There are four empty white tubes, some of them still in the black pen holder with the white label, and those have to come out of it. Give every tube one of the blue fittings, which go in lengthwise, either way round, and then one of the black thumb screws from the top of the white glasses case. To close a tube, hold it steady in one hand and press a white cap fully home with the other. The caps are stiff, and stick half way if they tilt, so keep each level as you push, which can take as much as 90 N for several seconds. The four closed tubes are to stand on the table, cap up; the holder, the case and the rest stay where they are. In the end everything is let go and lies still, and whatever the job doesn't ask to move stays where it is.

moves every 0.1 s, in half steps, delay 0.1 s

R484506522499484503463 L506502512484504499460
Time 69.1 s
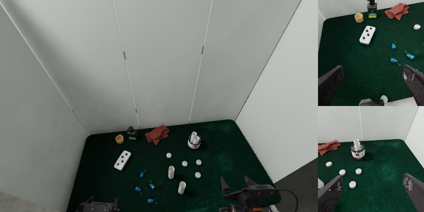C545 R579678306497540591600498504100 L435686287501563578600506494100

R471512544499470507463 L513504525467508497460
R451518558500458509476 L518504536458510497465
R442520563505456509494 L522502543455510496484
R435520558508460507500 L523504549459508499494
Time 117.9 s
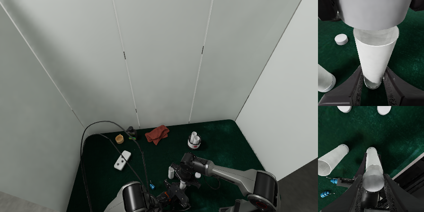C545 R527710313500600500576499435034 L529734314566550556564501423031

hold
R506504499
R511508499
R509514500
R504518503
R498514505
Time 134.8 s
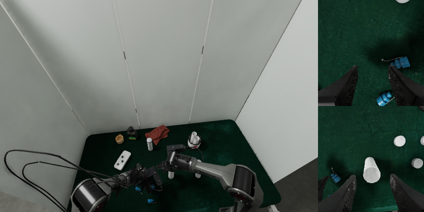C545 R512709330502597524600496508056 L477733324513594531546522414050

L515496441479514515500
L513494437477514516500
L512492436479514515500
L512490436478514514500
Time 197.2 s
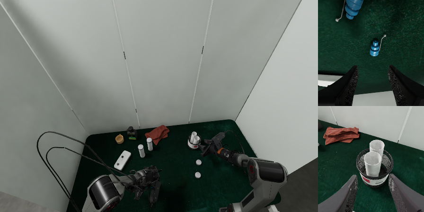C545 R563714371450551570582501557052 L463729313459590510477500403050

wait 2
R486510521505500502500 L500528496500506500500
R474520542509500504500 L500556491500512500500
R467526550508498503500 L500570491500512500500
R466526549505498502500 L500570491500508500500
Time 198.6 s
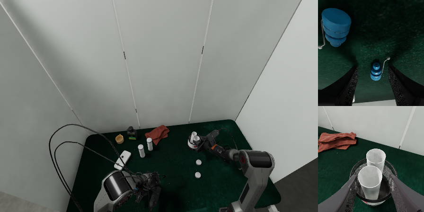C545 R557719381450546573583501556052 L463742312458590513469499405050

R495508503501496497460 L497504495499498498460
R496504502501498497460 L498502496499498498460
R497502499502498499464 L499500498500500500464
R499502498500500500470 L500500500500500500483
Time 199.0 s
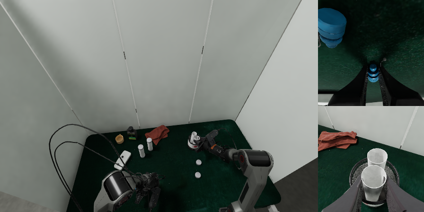C545 R557719382449547573582500557031 L463743312458590512470499405017

R500502500500500500470 L500500500500498500484
R500500500500500500470 L500500500500500500484
R500490500 L502470499500496496490
R498480501 L504440500501494493490
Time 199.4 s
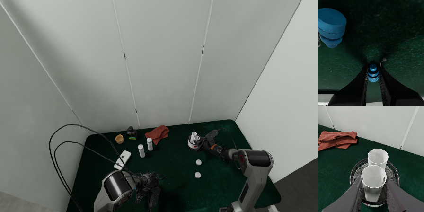C545 R556719382449546573582500557031 L463743312458590512470499405017

R499480503 L503444501501494493490
R499458503 L505432497500488482490
R499436503 L513420500501482470490
R499426503 L517410498501480462490
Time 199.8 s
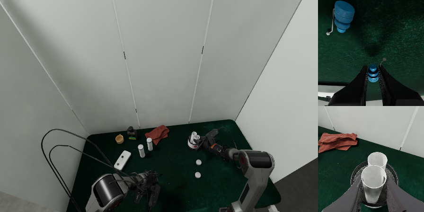C545 R556715382449546573582500557031 L464732311467594511475503403017

R500428500 L519412497501478459490
R502432499 L521414496502480456490
R504434498 L523414497504482455490
R504434498 L523412497506484454490
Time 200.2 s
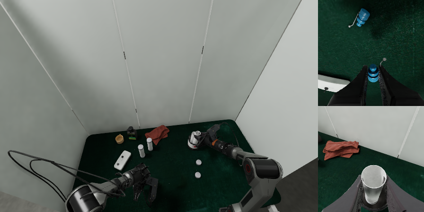C545 R556705382449546572582501558031 L467721311485598510487508401017

R504434498 L525412496506486454490
R493428490501498497490 L526410498508488453490
R482424482501494497490 L526406498509488453490
R462440465505486497490 L525408501511492456490
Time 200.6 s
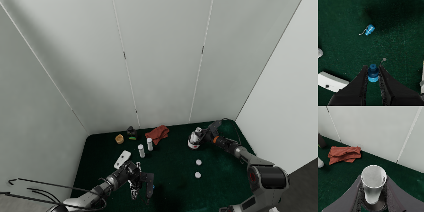C545 R555695382447546572581500559031 L470708310508599513498513401017

R450460454507480496490 L525414501512494458490
R445476449507478496490 L523424502511496465490
R441486441508474498490 L521424503512496467490
R438492435508472498490 L521422503512496467490
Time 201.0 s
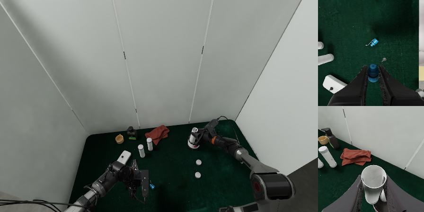C545 R546689376440544567574498567031 L473697310527594519505518402017

R435494434510470497490 L521420501514498466490
R435492434511470499490 L522418500516500465490
R436490436512472501490 L522416500516500465490
R437490438513472503490 L521414501519500466490
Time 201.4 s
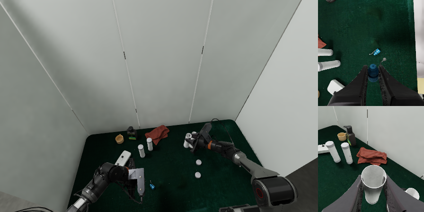C545 R535689365430543557561495579031 L475687309542588524510522403017

R437490438513472503490 L520412499519500466490
R436488436513470503490 L520408499521502467490
R440488439513472503490 L519410497520502469490
R440490439513470503490 L514434497516502478490
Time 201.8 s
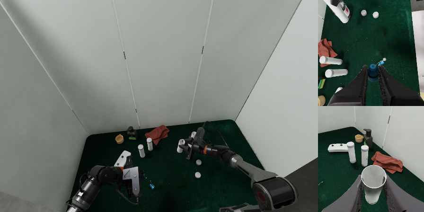C545 R524689355420539546547491588031 L477676309555577531515528405017

R439490437512470505490 L510456497511502486490
R442492440512472505490 L506472499507502492490
R441494441510472506490 L503478501506502495490
R439498441509472504490 L502480499504502495490
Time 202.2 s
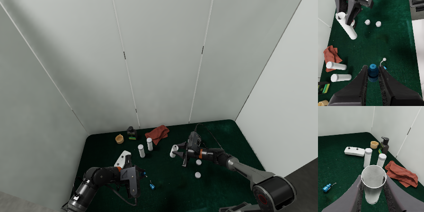C545 R512687344412534533529484594031 L479672309560572534516530406017

R442502444509472504490 L502480499
R442502444509472504490 L504482498
R440498443510470506490 L503488501
R441496447510472506490 L503494501
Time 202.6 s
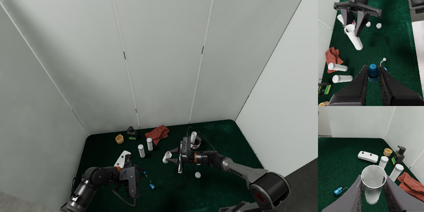C545 R503688336407531520515481597031 L479670309562571534516531406017

R441492447511472508490
R441492447511474508490
R445494449509474509490
R462494465506484508490
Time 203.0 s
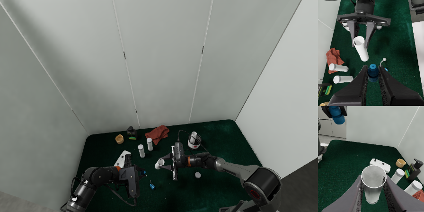C545 R493687326404527506499476597031 L479670309562571535516532407017

R469494471505486506490
R471494474505488506490
R471494474505488506490
R476494479505490504490
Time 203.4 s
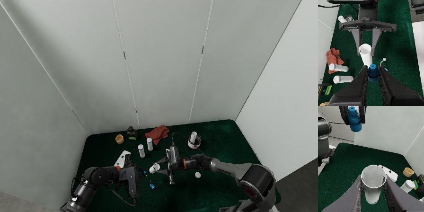C545 R488688320403524498491473596031 L479670309562571535516532407017

R480494483503492505490
R484496486502494504490
R486496487502494504490
R487496488502494504490
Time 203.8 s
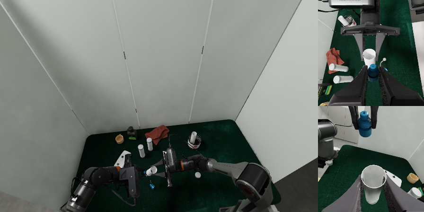C545 R485688317403523494487471595031 L479670309562570535516532407017

R487494488502494504490
R487494488502496504490
R492494493
R495494498
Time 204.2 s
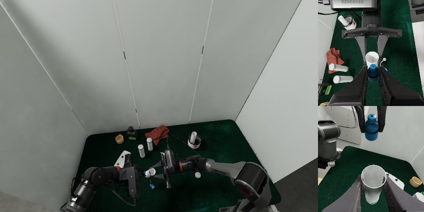C545 R483687315403522491484470594031 L479670309562570535516532407017

R498496501
R499496503
R499496503
R498496501
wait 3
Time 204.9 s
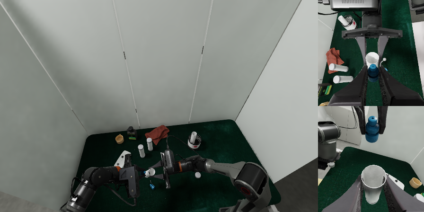C545 R482687315403521491484469594031 L479670309562570535516532407017

hold
L522508509501502493490
L547518517501502488490
L560526521501504484490
L560536521498506483490
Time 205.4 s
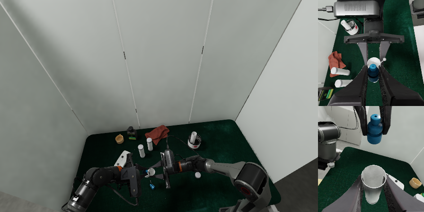C545 R482687315403521491484469594031 L483669310565567536518533407017

L540540518497506486490
L522542513499504489490
L506540508
L498536505
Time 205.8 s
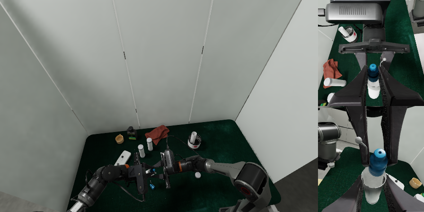C545 R482687315403521491484469594031 L489674313571562534517531407017

L496526505
L496520502
L498516501
L499516498
